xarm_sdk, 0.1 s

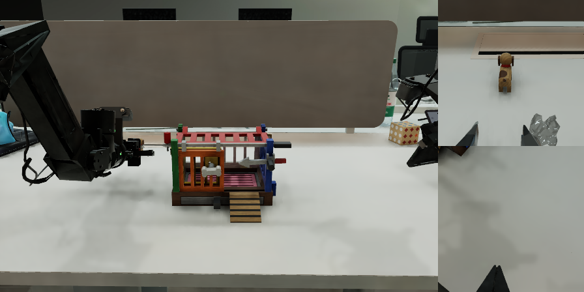R 295 -285 139, 52 36 -77, 57 -82 -1, 0. L 590 234 54, 96 -5 -27, -5 -100 0, 33. Camera -228 17 343, 95 0 -32, 0 -100 0
right.set_servo_cartesian([295.2, -285.0, 139.5, -179.4, -39.3, 34.1])
right.set_gripper_position(0)
left.set_servo_cartesian([590.2, 233.9, 53.5, -179.8, -74.4, -2.9])
left.set_gripper_position(316)

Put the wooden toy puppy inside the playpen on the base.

left.set_servo_cartesian([590.2, 233.7, 53.5, -179.9, -74.4, -2.8])
left.set_gripper_position(321)
